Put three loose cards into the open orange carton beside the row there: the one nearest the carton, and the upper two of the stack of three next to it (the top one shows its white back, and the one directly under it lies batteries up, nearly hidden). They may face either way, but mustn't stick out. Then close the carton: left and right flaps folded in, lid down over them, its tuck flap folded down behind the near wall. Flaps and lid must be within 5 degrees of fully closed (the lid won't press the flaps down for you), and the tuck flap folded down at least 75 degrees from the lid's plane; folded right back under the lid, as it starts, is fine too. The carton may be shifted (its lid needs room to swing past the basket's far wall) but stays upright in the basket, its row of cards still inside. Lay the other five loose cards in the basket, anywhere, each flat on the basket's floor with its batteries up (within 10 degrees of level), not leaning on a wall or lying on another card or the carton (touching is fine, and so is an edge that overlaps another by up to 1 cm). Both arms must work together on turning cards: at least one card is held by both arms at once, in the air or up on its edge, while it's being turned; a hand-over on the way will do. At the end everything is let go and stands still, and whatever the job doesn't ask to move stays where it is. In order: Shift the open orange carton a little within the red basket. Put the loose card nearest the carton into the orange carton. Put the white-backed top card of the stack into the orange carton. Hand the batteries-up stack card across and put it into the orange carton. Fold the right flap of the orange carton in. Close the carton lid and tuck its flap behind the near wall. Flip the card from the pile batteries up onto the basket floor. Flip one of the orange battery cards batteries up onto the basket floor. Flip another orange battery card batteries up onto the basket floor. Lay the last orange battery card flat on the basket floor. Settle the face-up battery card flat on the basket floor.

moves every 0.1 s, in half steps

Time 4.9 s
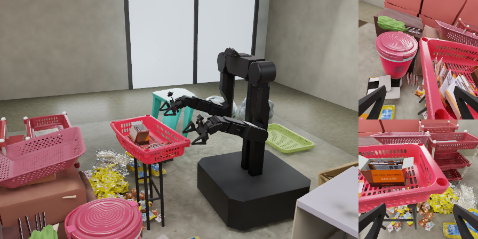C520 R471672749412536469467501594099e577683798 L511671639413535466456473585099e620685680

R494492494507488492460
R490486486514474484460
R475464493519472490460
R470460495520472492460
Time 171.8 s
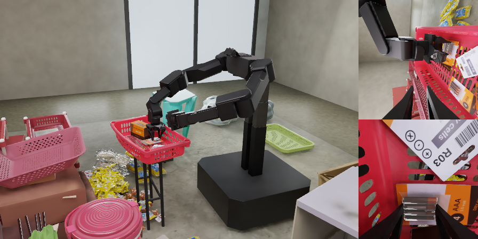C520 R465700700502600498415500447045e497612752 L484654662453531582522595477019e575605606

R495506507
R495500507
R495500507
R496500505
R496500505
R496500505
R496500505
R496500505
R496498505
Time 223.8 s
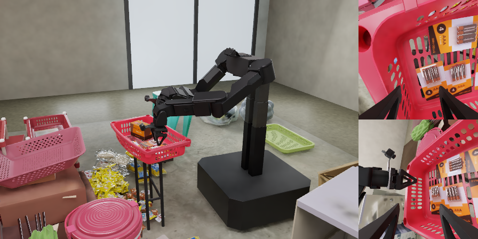C520 R467657689478545413467580550059e515655795 L471680645488599505461491592057e549613628

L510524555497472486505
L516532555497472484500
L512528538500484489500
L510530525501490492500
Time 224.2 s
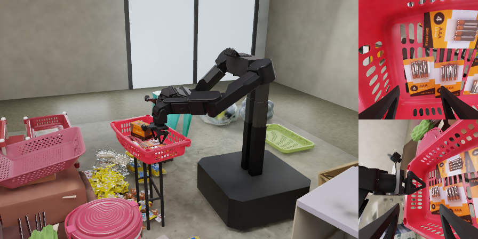C520 R467657689478545413467580550059e515655795 L472683654494600501447496584059e544615635

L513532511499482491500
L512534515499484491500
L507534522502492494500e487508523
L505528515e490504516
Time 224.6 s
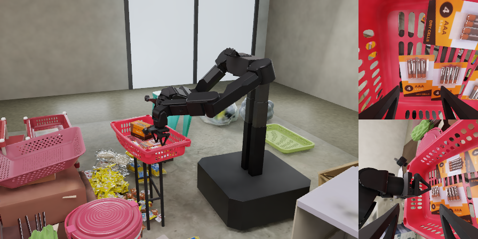C520 R467657689478545413467580550059e515655795 L474688657498600502439497580059e542617638

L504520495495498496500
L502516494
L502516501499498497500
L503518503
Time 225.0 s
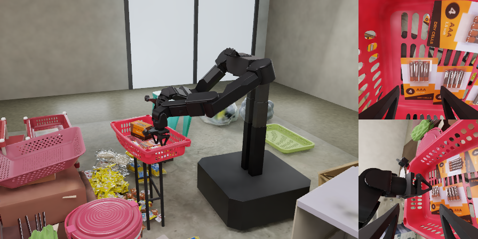C520 R467657689478545413467580550059e515655795 L474690656499600500438499579059e541617639

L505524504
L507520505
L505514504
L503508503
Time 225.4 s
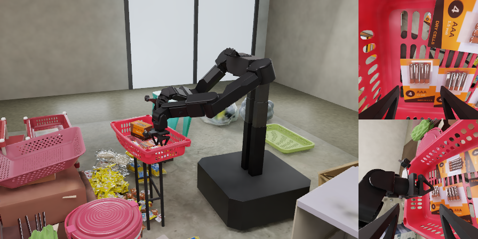C520 R467657689478545413467580550059e515655795 L474692656499600500438500578059e541618640

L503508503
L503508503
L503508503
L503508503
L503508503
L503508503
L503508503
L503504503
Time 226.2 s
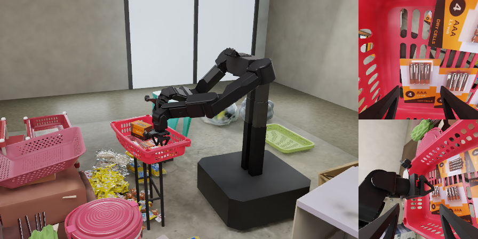C520 R467657689478545413467580550059e515655795 L474693656500600500438500578059e541618640

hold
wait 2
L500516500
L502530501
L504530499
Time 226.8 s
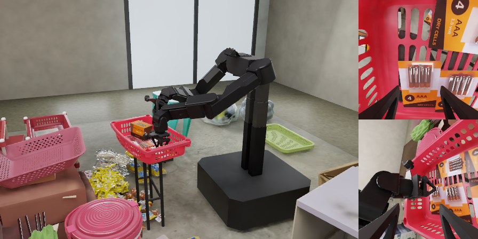C520 R467657689478545413467580550059e515655795 L475696656500600500439500579059e541620641

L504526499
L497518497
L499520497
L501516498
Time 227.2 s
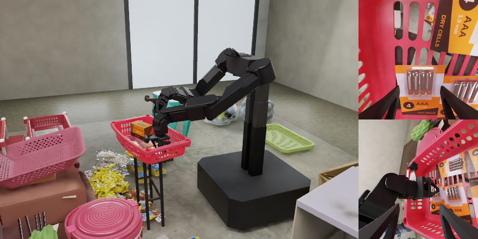C520 R467657689478545413467580550059e515655795 L475700656500600500439500579059e541622643

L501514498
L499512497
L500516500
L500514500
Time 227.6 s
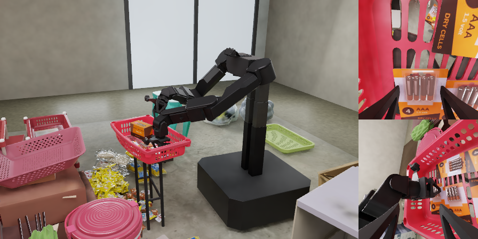C520 R467657689478545413467580550059e515655795 L475703656500600500439500579059e541623644

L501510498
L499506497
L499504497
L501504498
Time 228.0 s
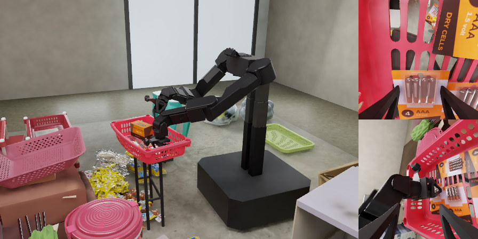C520 R467657689478545413467580550059e515655795 L475704656500600500438500579059e541624644

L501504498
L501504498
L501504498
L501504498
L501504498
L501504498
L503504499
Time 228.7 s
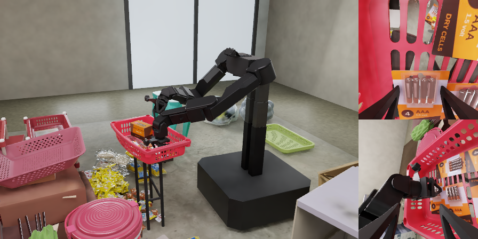C520 R467657689478545413467580550059e515655795 L474704656500600500438500579059e541624644

L503504499
L503504499
L503504499
L503504499
L503504499500498500471
L503502499500498500471
L504504501500500500483
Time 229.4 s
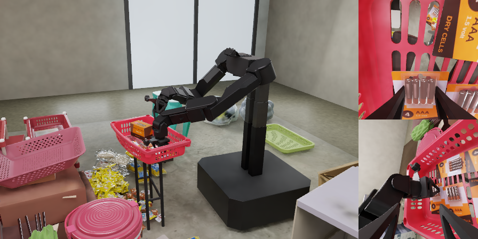C520 R467657689478545413467580550059e515655795 L474704656499600500437500578042e541624644

L504504501500500500490
L504504501500500500490
L504504501500502500490
L504504501
L504504499
L504504499
L504504499
L504480499
L506458500
L506440494499508502490
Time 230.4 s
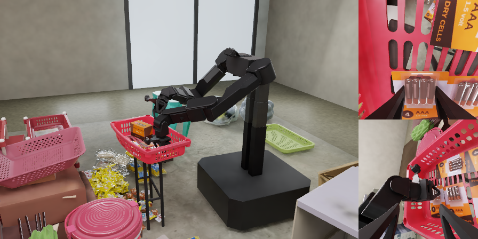C520 R467657689478545413467580550059e515655795 L477702659502600502438500578042e542624643

L505432481497514503490
L501448473495514507490
L496466475495514509490
L495488483496510505490
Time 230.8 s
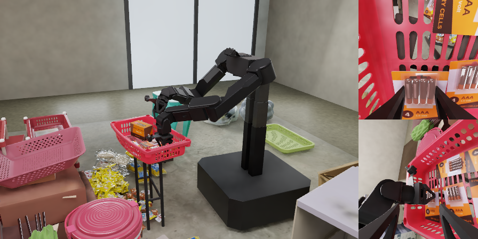C520 R467657689478545413467580550059e515655795 L480698658501600502445499584042e545622637

L493498483494504504490
L490498481494500504490
L493502485
L495506485
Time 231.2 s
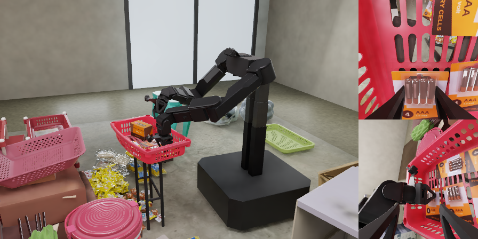C520 R467657689478545413467580550059e515655795 L479700657500600502447499585042e545622637

L492500487
L491498490
L488498491
L489496496
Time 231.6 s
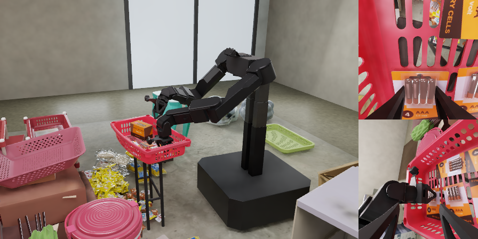C520 R467657689478545413467580550059e515655795 L480702656500600501446499584042e545623637

L490492498
L488488498
L488488498
L489488496
L488488498
L489488496
L488488498
L489488496
L489488496
L488488498
L489488496
L489488496
L488496498
L486504497
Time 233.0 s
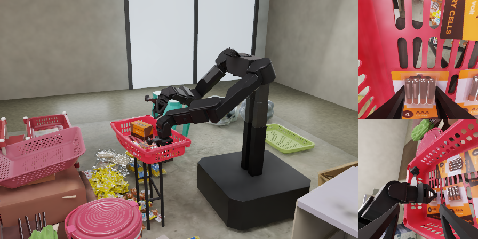C520 R467657689478545413467580550059e515655795 L480703656500600501446499584042e545624638

L488504498
L491502497497500503490
L492500497
L494500498
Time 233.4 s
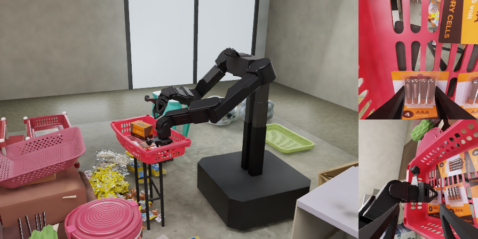C520 R467657689478545413467580550059e515655795 L479704656499600501446499584042e545624638

L496500499497502501514
L496500499497502501512
L499500497497500501509
L500500494
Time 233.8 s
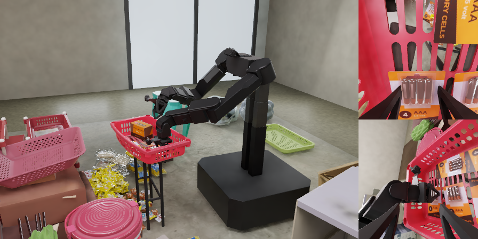C520 R467657689478545413467580550059e515655795 L478704656498600501447498585052e545624639

L500500494
L500500494
L500500494
L500500494
L502468494
L504436495
L502402494
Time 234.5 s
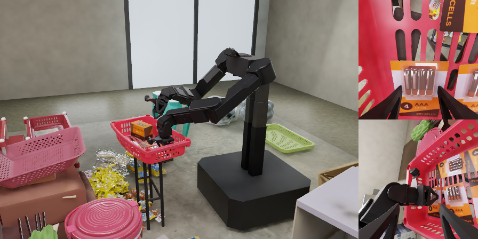C520 R467657689478545413467580550059e515655795 L482701657502600501445501584052e545623637

L499378480497504508500
L499364474497504509500
L510368478497504508500
L517374483498504506500
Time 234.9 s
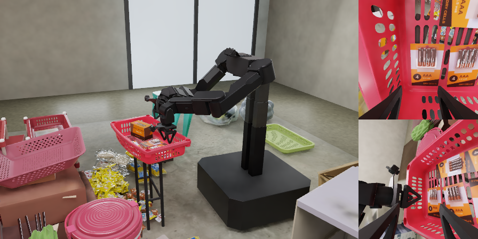C520 R467657689478545413467580550059e515655795 L485681654502600500445501584052e548612628

L519372483500504506500
L507410488500504506500
L496452492500504506500
L498482499
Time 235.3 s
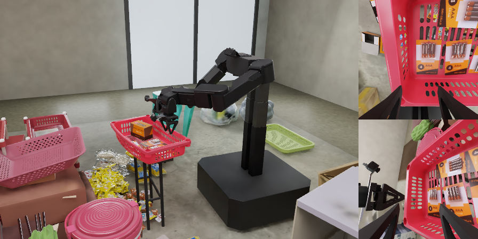C520 R467657689478545413467580550059e515655795 L486668652499600499446500584052e551604623

L500484500
L500484500
L501484498
L499484497
L499484497
L499484497
L499484497
L499484497
L501490498
L499490496
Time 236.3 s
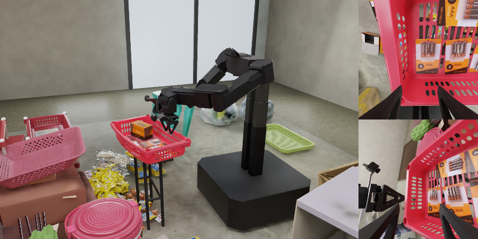C520 R467657689478545413467580550059e515655795 L487668652499600499447500585052e551603623

L499490497
L499490497
L498490499
L499490497
L498490499
L498490499
L498490499
L498490499
L498490499
L499492497
L501496498
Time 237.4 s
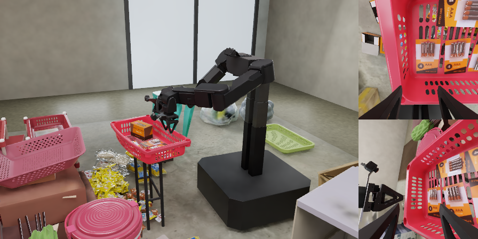C520 R467657689478545413467580550059e515655795 L487667652498600500447500585052e551603623

hold
hold
hold
hold
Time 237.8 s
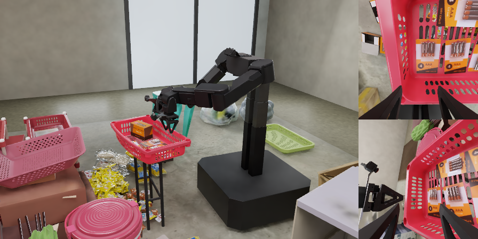C520 R467657689478545413467580550059e515655795 L487667652499600500447500585052e551603623

hold
hold
hold
hold
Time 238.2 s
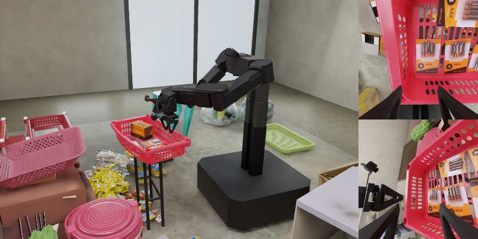C520 R467657689478545413467580550059e515655795 L487667652499600500447500585052e551603623

done
